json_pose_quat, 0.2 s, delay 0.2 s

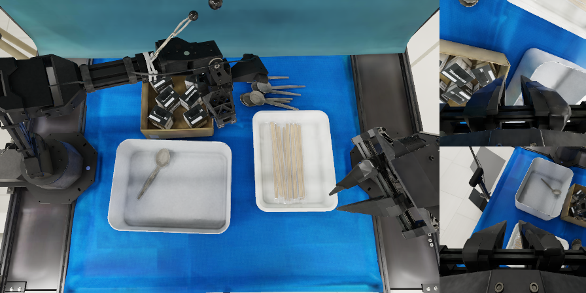R -119 -184 376, -26 67 -69, 93 37 0, 20. L 116 20 146, -20 -3 -98, -91 -37 20, 24. Camera -157 6 832, 26 1 -96, 0 -100 -1
{"right": {"position": [-0.119, -0.184, 0.376], "rotation": [0.323, -0.516, -0.762, -0.220], "gripper": 0.020}, "left": {"position": [0.116, 0.020, 0.146], "rotation": [0.072, 0.824, -0.558, -0.074], "gripper": 0.024}}

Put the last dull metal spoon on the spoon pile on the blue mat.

{"left": {"position": [0.087, 0.058, 0.145], "rotation": [0.074, 0.585, -0.803, -0.090], "gripper": 0.025}}
